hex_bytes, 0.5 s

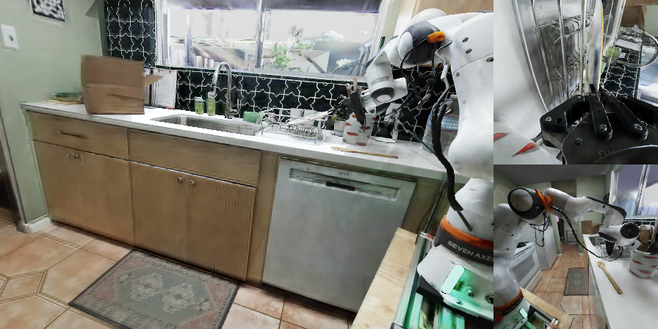R 455 118 1268, -67 46 59, -44 -88 18, 7. Camera 278, 3 33 94, 100 -9 0

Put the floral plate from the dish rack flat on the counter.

A4794355465E77C978FFE
